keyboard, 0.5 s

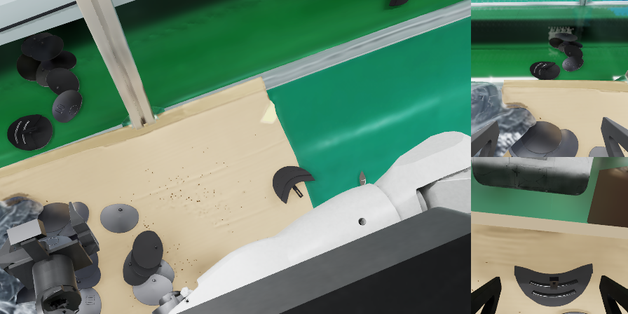R -73 959 34, 0 100 0, -89 0 -46, 87. L -303 846 192, -35 37 86, 93 1 38, 89. Camera 989, 0 94 33, 100 0 0

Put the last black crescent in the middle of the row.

R> d28 r31 w39 q2
